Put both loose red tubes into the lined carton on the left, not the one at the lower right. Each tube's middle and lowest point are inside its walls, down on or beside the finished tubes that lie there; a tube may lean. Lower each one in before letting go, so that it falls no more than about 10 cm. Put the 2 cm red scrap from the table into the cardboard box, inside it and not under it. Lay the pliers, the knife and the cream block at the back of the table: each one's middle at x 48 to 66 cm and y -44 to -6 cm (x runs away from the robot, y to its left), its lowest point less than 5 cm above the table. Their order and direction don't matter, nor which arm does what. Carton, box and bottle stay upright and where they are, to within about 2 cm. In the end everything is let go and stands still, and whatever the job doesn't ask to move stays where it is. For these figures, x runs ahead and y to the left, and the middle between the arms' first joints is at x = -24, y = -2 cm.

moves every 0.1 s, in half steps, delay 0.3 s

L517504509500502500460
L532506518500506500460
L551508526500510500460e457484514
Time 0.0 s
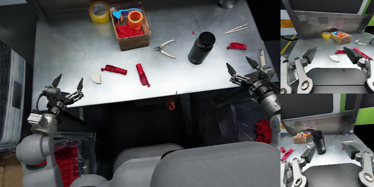C573 R603670337469526591595501532088e624683182 L436672320519526595598498481088e439682165

L556510532500510500477e447480520
L563516531499510498489
L562514533500510497500
L562512533499510498500e453492537
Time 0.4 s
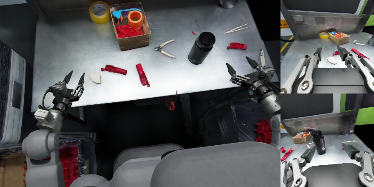C573 R603670337469526591595501532088e624683182 L441672324522525594598498478048e435682166

L560512534499510498500e446484541
L563514531500512500500
L561514531500510500500
L559512532500508500500
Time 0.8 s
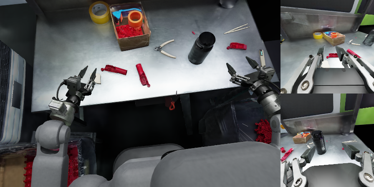C573 R603670337469526591595501532088e624683182 L455676331529526592596496471038e427681174

L562512533499510498500e464496557
L562512533499510498500e459492558
L559514532498510501500
L562514533500510500500
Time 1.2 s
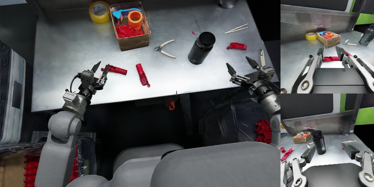C573 R603670337469526591595501532088e624683182 L468678338536525590593496464038e422682184

L559512532500508500500
L561514531500508500500e489508563
L559512532500508500500e485502565
L559516532498508501500
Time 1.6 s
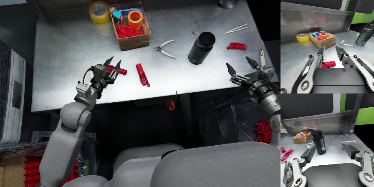C573 R603670337469526591595501532088e624683182 L480680344542526587591495458038e417683196

L562514533498508501500
L562512533498508501500
L559512532498508501500e502504567
L557512534498508501500e500498567
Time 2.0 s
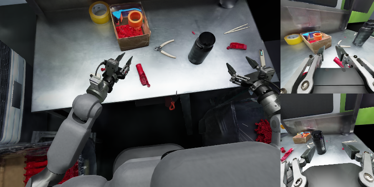C573 R603670337469526591595501532088e624683182 L493683350547526584588495453038e417686208

L557514534498508504500
L560514534497508502500
L560512534498508501500
L557512534498508504500e511494565
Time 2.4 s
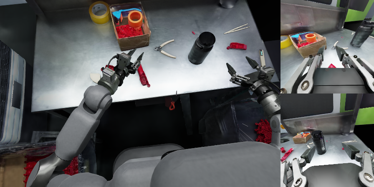C573 R603670337469526591595501532088e624683182 L505685357552528581585496447038e420688221

L559516532497508502500e508488568
L557514534498508504500
L559516532498506504500
L557512534498506504500
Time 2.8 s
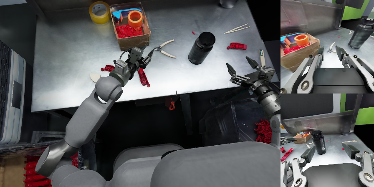C573 R603670337469526591595501532088e624683182 L517687362555529578582496443038e424690232

L559514535495508504500e520484566
L557514536495508504500e516476569
L554514539498506507500
L557516536498506504500
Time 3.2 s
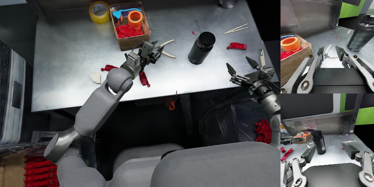C573 R603670337469526591595501532088e624683182 L529690369559532575579497439038e430690244

L554516536498506504500
L553516537497506505500e526472561
L555514538497506505500e525464567
L552514540498506507500
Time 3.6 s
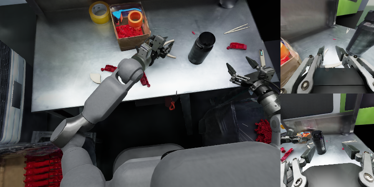C573 R603670337469526591595501532088e624683182 L543693377562535570576498435038e436686258

L554516539497506505500
L552516540497506505500
L548516538497504505500e533458558
L528512526e509458544
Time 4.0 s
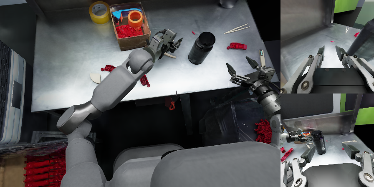C573 R603670337469526591595501532088e624683182 L555695384564539566572498431038e443681270

L521510524499502506500
L526512523497504505500
L529506520
L519506518500502503500e512468528
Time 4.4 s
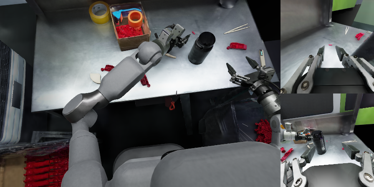C573 R603670337469526591595501532088e624683182 L564697390565542563570498429038e449675279

L516508513e504464527
L510506515501500504500
L509506511
L512504508500500503500
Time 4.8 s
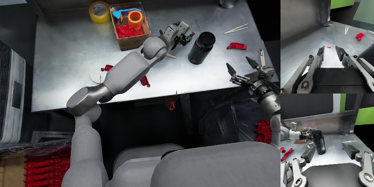C573 R603670337469526591595501532088e624683182 L570699393566543561568498427038e453670284

L510504510e505472519
L510502510498502501500e505468522
L503502510
L499502506
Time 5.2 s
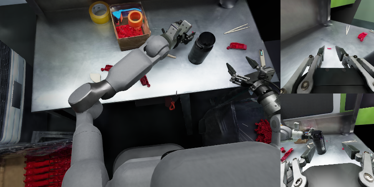C573 R603670337469526591595501532088e624683182 L572700394566544561568499427038e455667287

hold
hold
hold
L504504502
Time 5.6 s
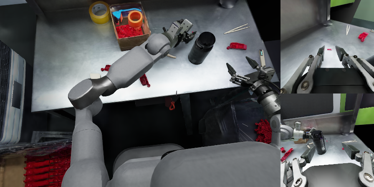C573 R603670337469526591595501532088e624683182 L573700396566545560568499426038e456664289

L505510503500504500500
L504510505
L499510508
L502510506501502502500e502480512
L505510503e500478513
L501512507500504503500
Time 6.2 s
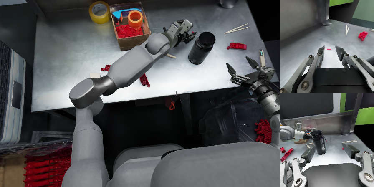C573 R603670337469526591595501532088e624683182 L574702396567545559566499425038e457663290

L502514506
L501510507
L502512506501502502500
L504512505
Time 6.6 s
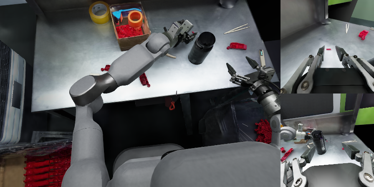C573 R603670337469526591595501532088e624683182 L575704397568546557565499424038e458660291

L501512504
L502510506
L505512506500502500500
L504514505
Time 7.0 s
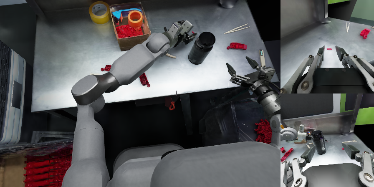C573 R603670337469526591595501532088e624683182 L576706398569546557564500423038e459660292

L499514506
L502514506e507492505
L502512503e507492505
L501510504
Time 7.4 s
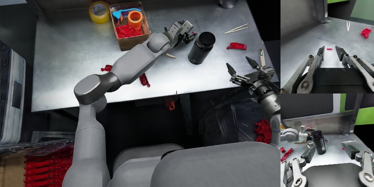C573 R603670337469526591595501532088e624683182 L577708399569545556563500422038e461660292

L502508506
L504508505
L502508503
L498510501
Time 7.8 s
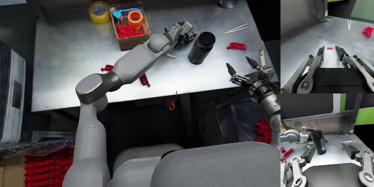C573 R603670337469526591595501532088e624683182 L577710399569546556563500422038e462660293

L500510500
L500510500
L500510500
L497512500
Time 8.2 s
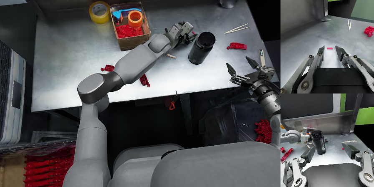C573 R603670337469526591595501532088e624683182 L578711400569545556563500423038e464660293

L497512500
L500500500500500500500
hold
hold
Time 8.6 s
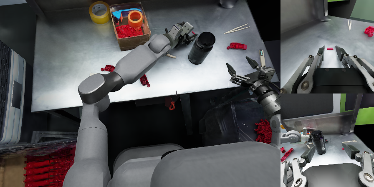C573 R603670337469526591595501532088e624683182 L578711400569545556563500422038e464660293

hold
L500504500
L500506500
L500506500500500500494
L500506500500500500494
L497506500500500500487
L496506501498500501487
L496506501498500501487
L496506501498500501487
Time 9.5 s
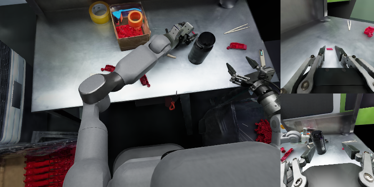C573 R603670337469526591595501532088e624683182 L579711400570544556563500422032e464660293

L497504500500500500489
L497504500500498500490
L497506500498500501492
L499506498498500501494
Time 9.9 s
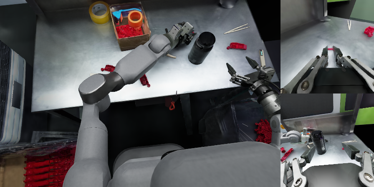C573 R603670337469526591595501532088e624683182 L579711400570544556563499422016e464660293

L497506500501500502495
L497506500
L499504498
L497504500
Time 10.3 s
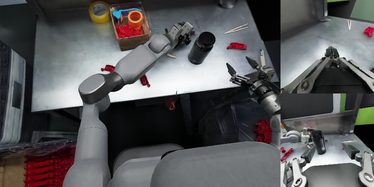C573 R603670337469526591595501532088e624683182 L578711400570544556563500422001e464660293

L497504500
L497484500498500501504
L497464500
L500434503
L504414502
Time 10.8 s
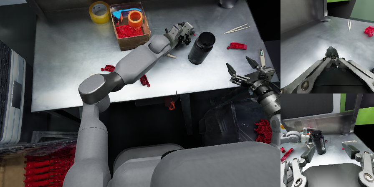C573 R603670337469526591595501532088e624683182 L578712400570545556563500422000e464660293

L504438502
L504474502
hold
hold
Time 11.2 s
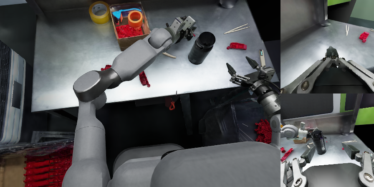C573 R603670337469526591595501532088e624683182 L578700400569545556563500422000e461656294

hold
L498502501500498500536
L498502501500498500536
L500500497500500500528
L502498499500500500510
hold
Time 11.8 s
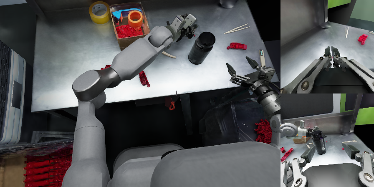C573 R603670337469526591595501532088e624683182 L578698400569545556563500422007e461656294

hold
hold
hold
hold
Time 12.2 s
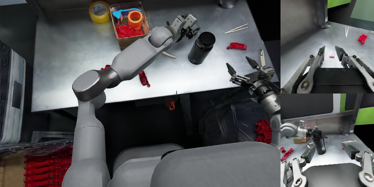C573 R603670337469526591595501532088e624683182 L578699400569545556563500423035e460656294

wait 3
L494504489500502500500
L487508480
L483518475500504500500
L489522476
L493520478500504500500
L495516481
L497508490
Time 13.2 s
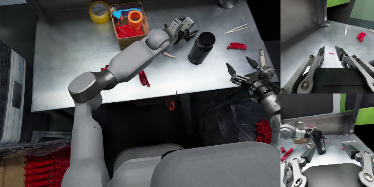C573 R603670337469526591595501532088e624683182 L576701397570545556562500422035e457657293

L502508496
L504510502
L504516502e508494504
L502518503e508494504
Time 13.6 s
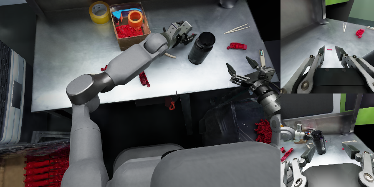C573 R603670337469526591595501532088e624683182 L575703394571545554561499421035e455658292

L502516506
L501508504
hold
hold
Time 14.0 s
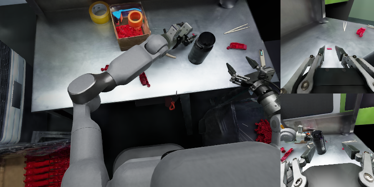C573 R603670337469526591595501532088e624683182 L576706395571545554561499421035e456658292

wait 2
L501508502
L502512503498502501500
L504510502
L502508506
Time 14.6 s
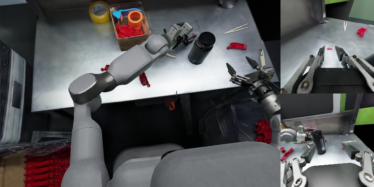C573 R603670337469526591595501532088e624683182 L576707395571545555561500421035e457658292

L504510505
L504510505
L502510503
L504510505
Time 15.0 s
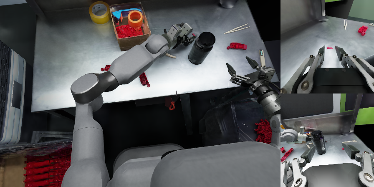C573 R603670337469526591595501532088e624683182 L577709396571546554561499420035e458658293

L504510502
L503508500
L501508502
L501508502
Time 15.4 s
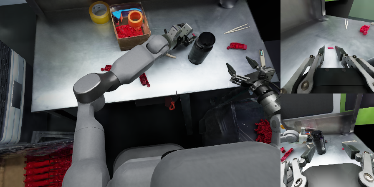C573 R603670337469526591595501532088e624683182 L577711396571546554561499420035e460659293

L500510500
L499512498
L500500500
L500500500500500500500
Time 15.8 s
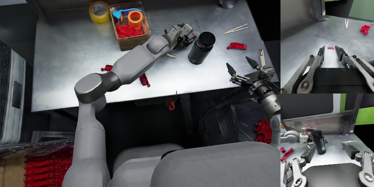C573 R603670337469526591595501532088e624683182 L578711397571545554560499420035e461659293

hold
hold
hold
L500504500
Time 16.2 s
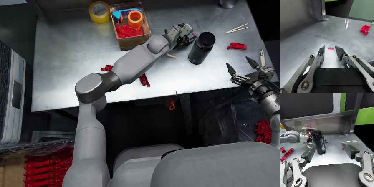C573 R603670337469526591595501532088e624683182 L578711397571545554560500420035e461659293

L500506500
L498506501500500500494
L499506498500500500494
L499506498498500501487
L499506498498500501487
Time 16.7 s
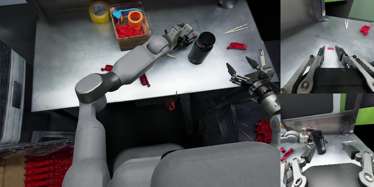C573 R603670337469526591595501532088e624683182 L578711397572544554560500420035e461659293

L497506500498500501487
L499506498498500501487
L499504498498500501489
L499506498498500501490
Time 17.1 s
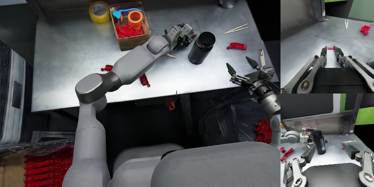C573 R603670337469526591595501532088e624683182 L578711397572544554560500420023e461659293

L498508497498500501491
L499506496498500501494
L500506497498500501495
L500506497
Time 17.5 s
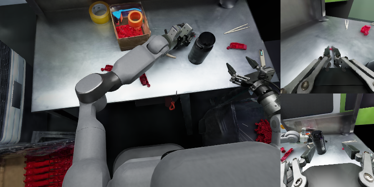C573 R603670337469526591595501532088e624683182 L578711397572544554560500420008e461659293

L499506498
L499506498
L499506498
L499484498500500500504
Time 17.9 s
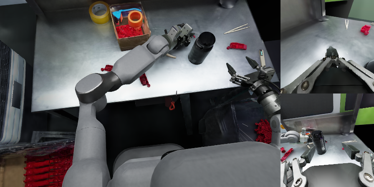C573 R603670337469526591595501532088e624683182 L578711397572544554560500420000e461659293

L499464498
L502434499
L504408502
L506434501
L506472501
hold
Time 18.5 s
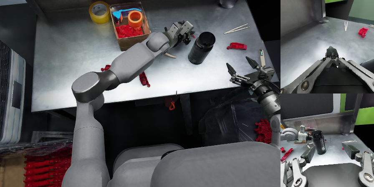C573 R603670337469526591595501532088e624683182 L577705397571546554561499420000e459657293

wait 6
L487496490502508506540
L472494481504518512540
L453490476507526518540
L448490470509530521529
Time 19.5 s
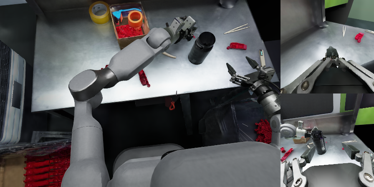C573 R603670337469526591595501532088e624683182 L578699396572545553559500420004e457654294

L448490467510530523517
L450492463510530523508
L452490462510530523500
L450492463509530524500
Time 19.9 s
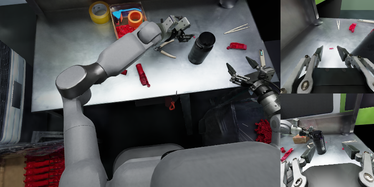C573 R603670337469526591595501532088e624683182 L570698391575551543545509411048e450647295

L449492461509530524500
L449494461509530524500e476462496
L449496461509530524500e478466495
L454492462507530522500
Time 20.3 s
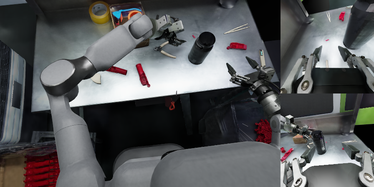C573 R603670337469526591595501532088e624683182 L560697383573561530522520405056e443636295

L452494462507530522500
L452496462509528524500
L449498461507528525500
L452496459507530525500
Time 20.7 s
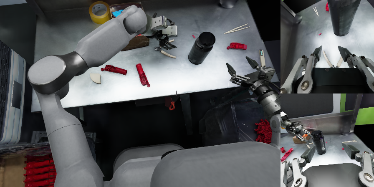C573 R603670337469526591595501532088e624683182 L549696373566573516493528404056e438627294

L450498460509530524500
L450498460509530524500e489476493
L450500460507530525500e491478495
L458496460506530523500
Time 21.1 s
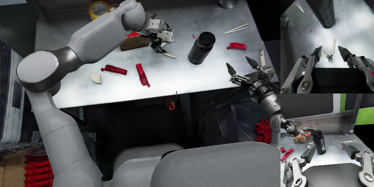C573 R603670337469526591595501532088e624683182 L539696365555583508468530410056e436619294

L454496462506530523500
L452498462506530523500
L449498461506530526500
L452498459506530526500
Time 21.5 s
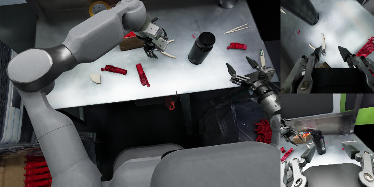C573 R603670337469526591595501532088e624683182 L530696357540592502444526421056e434613292

L454498462506530523500
L456500464505528522500
L470500478502516516500
L477498480503514513500
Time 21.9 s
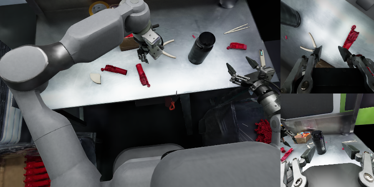C573 R603670337469526591595501532088e624683182 L521696349525597499427518435056e434607291

L474498480503518513500e508462494
L475500479502518512500e511458494
L476500486502512512500
L483500488502510512500
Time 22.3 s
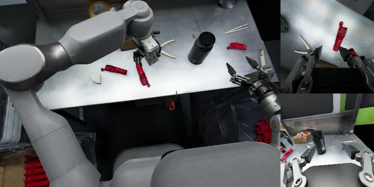C573 R603670337469526591595501532088e624683182 L513696343512599498415509448056e433602290

L487498490502510509500
L487498490501510507500
L484500490501508507500e511466494
L485500491502508506500e512462493
